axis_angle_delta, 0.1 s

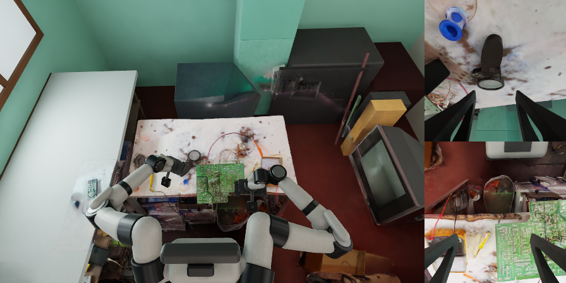R 313 -180 160, 2 1 -100, 2 100 1, 89. L 494 155 91, 43 -22 -88, 45 89 -1, 49. Camera -83 -45 1239, 53 2 -85, 0 -100 -3

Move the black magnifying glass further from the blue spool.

left position: 0.3 -0.2 -1.2; rotation: -0.13 -0.44 -0.89 2.3; gripper: 5.0
